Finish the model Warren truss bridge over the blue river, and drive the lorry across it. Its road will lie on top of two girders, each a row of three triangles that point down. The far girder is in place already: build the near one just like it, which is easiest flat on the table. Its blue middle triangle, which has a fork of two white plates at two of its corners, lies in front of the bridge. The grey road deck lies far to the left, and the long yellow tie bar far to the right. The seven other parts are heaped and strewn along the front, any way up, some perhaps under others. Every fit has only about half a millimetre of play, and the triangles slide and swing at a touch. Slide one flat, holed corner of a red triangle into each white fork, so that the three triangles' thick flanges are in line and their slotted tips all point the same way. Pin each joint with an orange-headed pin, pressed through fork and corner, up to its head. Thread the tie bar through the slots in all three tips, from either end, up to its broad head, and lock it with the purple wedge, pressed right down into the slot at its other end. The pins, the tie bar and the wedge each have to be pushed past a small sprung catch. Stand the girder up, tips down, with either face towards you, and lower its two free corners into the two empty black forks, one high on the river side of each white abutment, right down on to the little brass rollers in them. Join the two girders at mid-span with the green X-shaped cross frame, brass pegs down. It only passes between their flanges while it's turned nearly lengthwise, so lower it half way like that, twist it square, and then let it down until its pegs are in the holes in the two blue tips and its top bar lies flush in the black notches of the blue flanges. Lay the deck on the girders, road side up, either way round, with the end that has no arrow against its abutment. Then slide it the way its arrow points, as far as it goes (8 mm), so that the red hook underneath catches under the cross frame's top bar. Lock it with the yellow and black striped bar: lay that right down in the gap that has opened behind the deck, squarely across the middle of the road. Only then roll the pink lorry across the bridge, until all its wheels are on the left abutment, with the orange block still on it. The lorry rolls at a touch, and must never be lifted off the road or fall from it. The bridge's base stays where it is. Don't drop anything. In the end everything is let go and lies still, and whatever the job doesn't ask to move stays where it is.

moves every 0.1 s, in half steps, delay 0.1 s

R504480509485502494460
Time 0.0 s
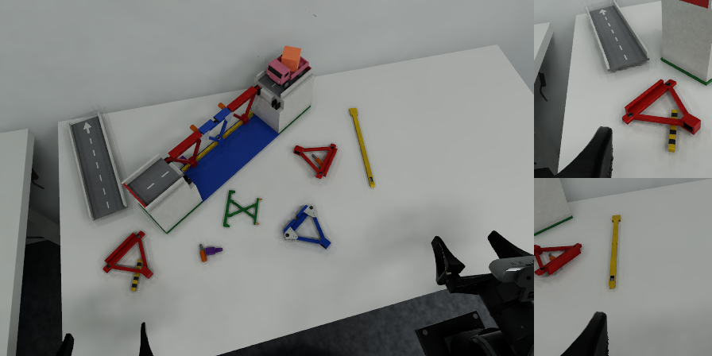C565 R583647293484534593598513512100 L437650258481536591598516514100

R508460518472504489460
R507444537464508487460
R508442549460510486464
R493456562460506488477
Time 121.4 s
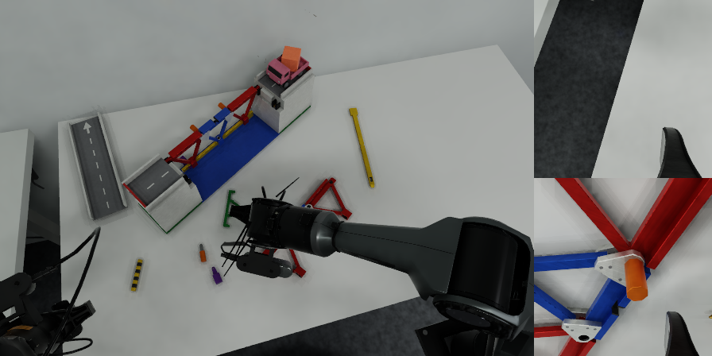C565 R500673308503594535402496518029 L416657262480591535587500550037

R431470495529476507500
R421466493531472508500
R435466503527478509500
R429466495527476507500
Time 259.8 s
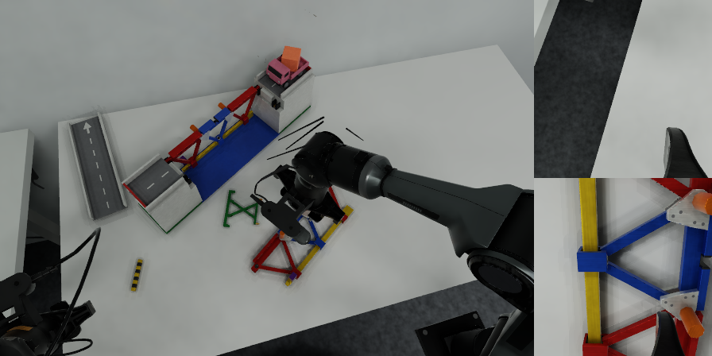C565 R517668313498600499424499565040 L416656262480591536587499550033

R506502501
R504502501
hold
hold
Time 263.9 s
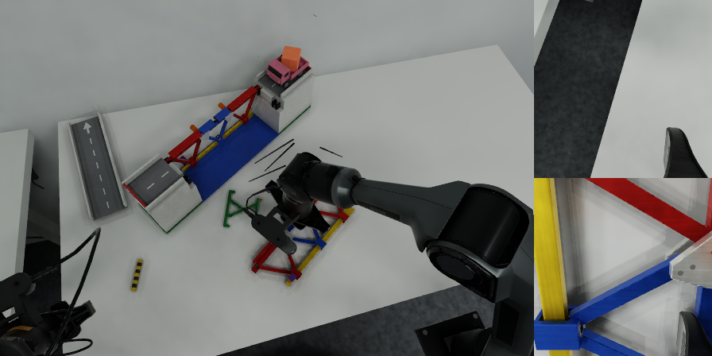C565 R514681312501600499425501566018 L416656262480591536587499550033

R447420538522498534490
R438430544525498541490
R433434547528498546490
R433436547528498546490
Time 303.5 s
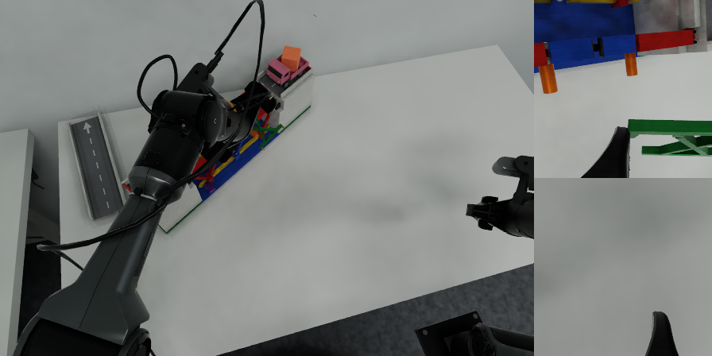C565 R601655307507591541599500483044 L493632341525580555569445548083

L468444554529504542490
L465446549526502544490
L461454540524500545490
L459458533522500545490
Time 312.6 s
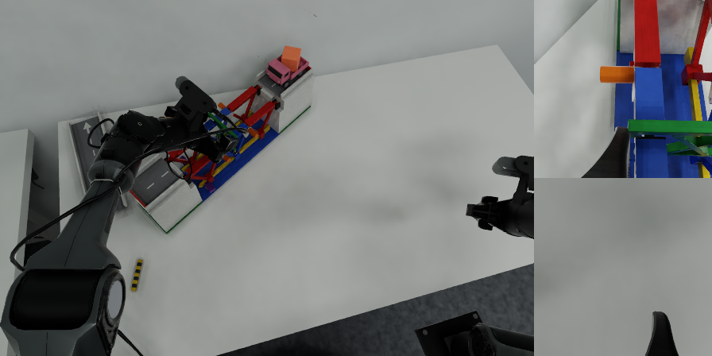C565 R601655307507591541599500483044 L476657353551569551571499430083

L503512503
L501514502
L500516502
L501516502
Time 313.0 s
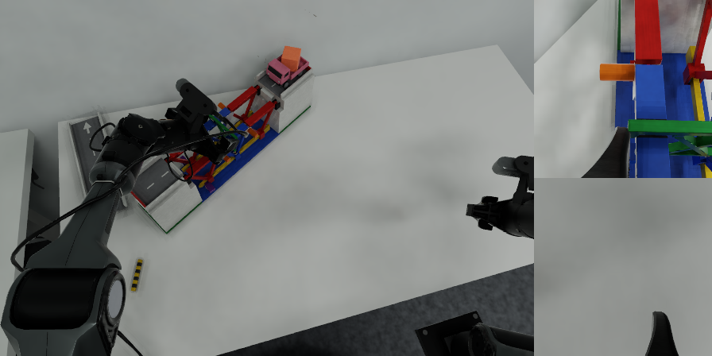C565 R601655307507591541599500483044 L476658353551569552571500430083

L502516500
L502518499
L500522498497500503490
L501524496
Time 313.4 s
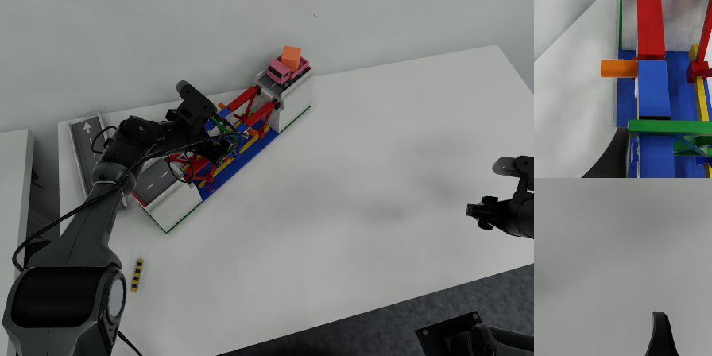C565 R601655307507591541599500483044 L476659353551568552571500430083

L501526494495502503490
L501526494495502503490
L503526495495502503490
L503526495495500503490
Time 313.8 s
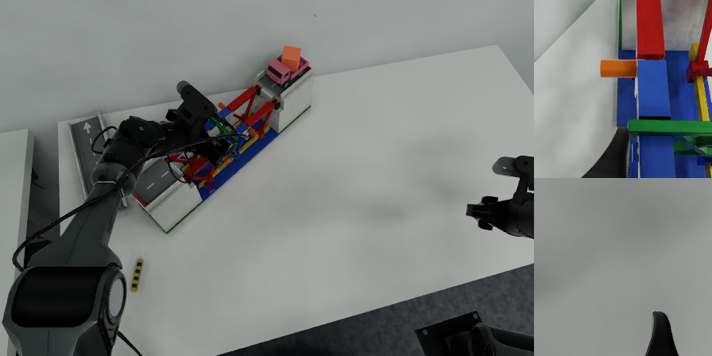C565 R601655307507591541599500483044 L476659353551568552571501429083

L503524495495500503490
L501524494493500502490
L501524494493500502490
L501522494
L499520494
L499518494
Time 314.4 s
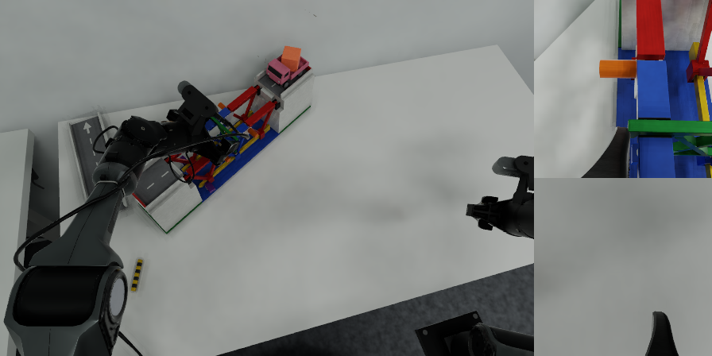C565 R601655307507591541599500483044 L476660353551569552571501430083

L499512494
L499510496
L499510496
L499508496
L499508496
L499508496
L501508496
L501508496
L499508496
L499508496
L501508496
L501508496
L501506496
L499506496
L500498498
L500490500500500500490
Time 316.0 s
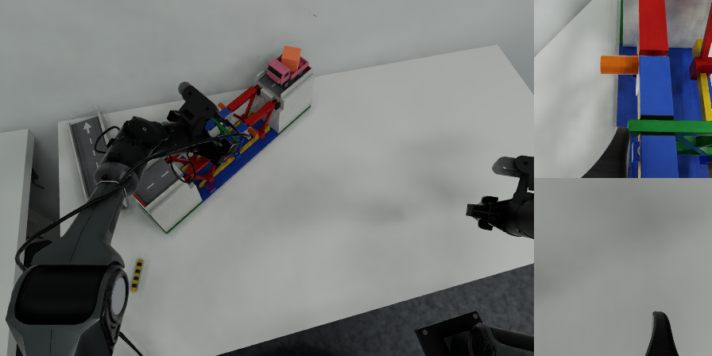C565 R601655307507591541599500483044 L476660353550569552572500430083

L500492500500500500518
L502492499500500500518
L504488501502500499511
L497486503
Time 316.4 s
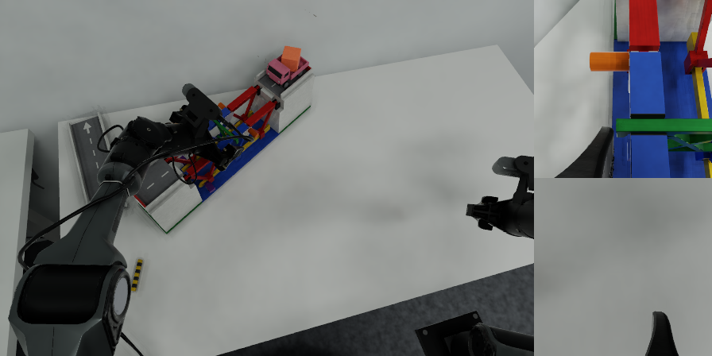C565 R601655307507591541599500483044 L477661352549571550570501429099

L497484503
L497484505501496496500
L497486505
L497486503
L497476503
L495464503
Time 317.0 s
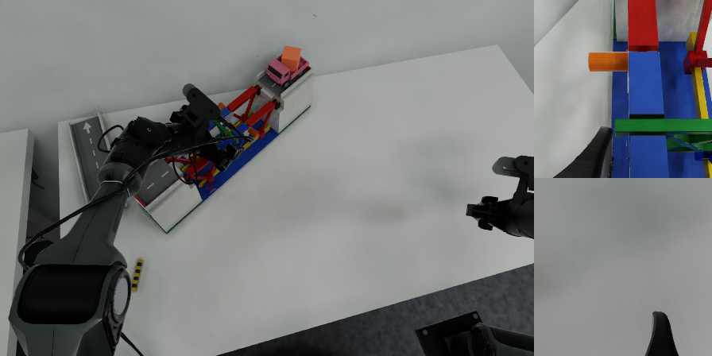C565 R601655307507591541599500483044 L477661352550571550570501429100

L495454503
L493444504
L492420506506500501500
L496396507510502502500
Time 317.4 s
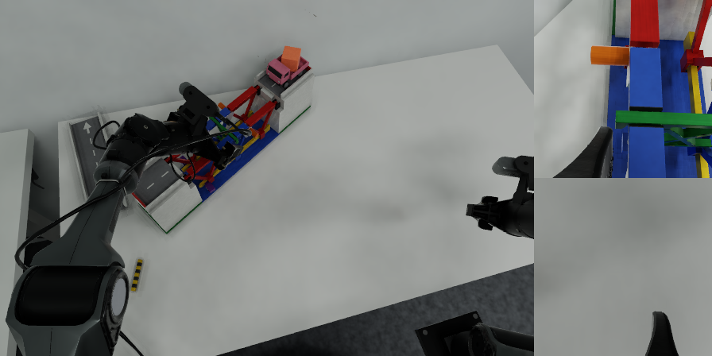C565 R601655307507591541599500483044 L476660351550572548572496431100

L492378515514498503500
L487370519516494504500
L460394527515482506500
L438422534514470510500
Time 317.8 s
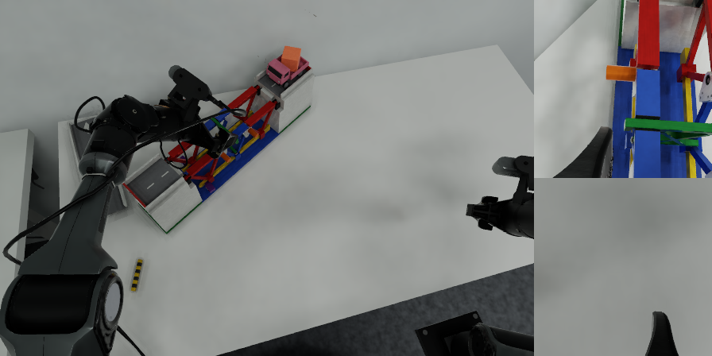C565 R601655307507591541599500483044 L474649352548573548575495434100

L447442530514476510500
L440450533516472510500
L431450537516466510500
L447448532517472508500
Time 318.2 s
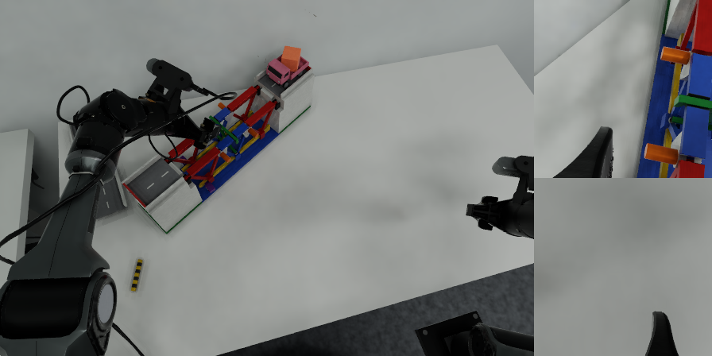C565 R601655307507591541599500483044 L464648354537576553585497447100

L439452530517470508500
L429454528518468509500
L444452525519474507500
L437456522519472507500
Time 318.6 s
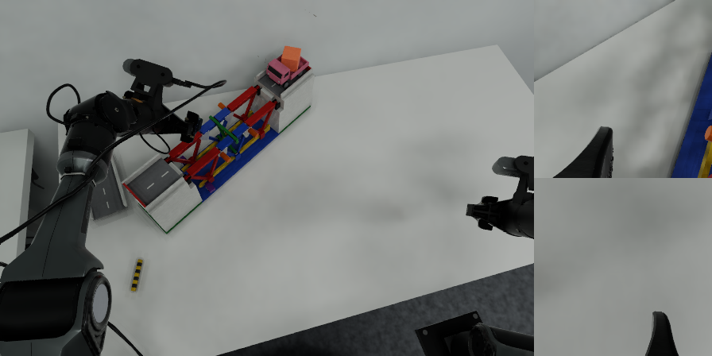C565 R601655307507591541599500483044 L453649356524578558593499464100

L431458520518468509500
L444454519517474508500
L436458517518472509500
L431462514518470509500
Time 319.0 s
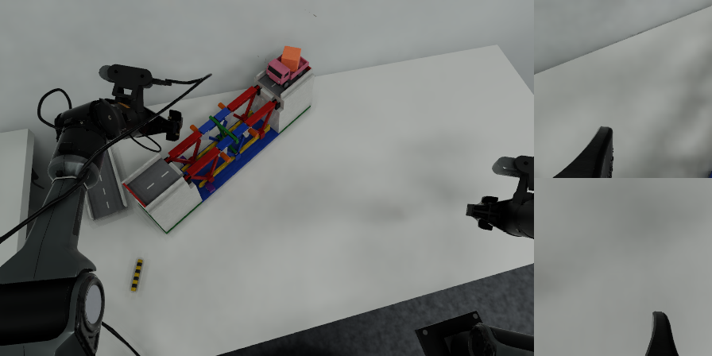C565 R601655307507591541599500483044 L442651356511578561598501481100

L441460514519474507500
L437462511519474507500
L432466508519472507500
L442464510519476507500
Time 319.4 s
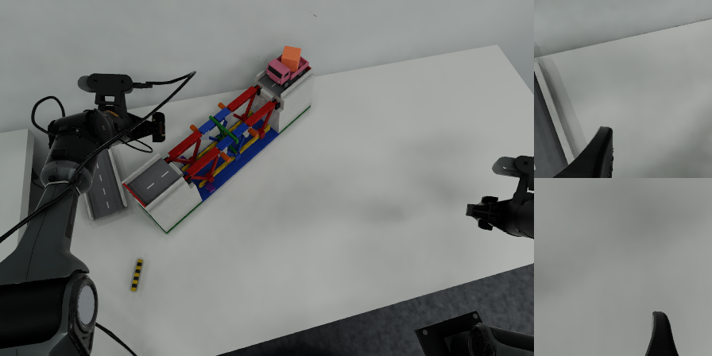C565 R601655307507591541599500483044 L431655355499578562600502499100

L439470506519474507500
L435474503521472507500
L439476504521476507500
L442482500519478507500
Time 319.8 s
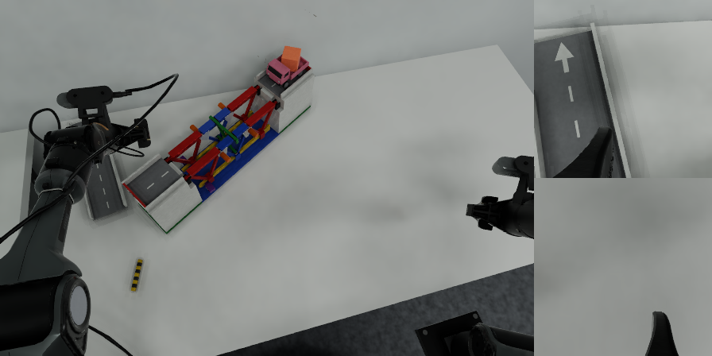C565 R601655307507591541599500483044 L419661351485578561598503520100

L445490499519478505500
L449494498518480502500
L466484506517488504500
L479484511516494504500
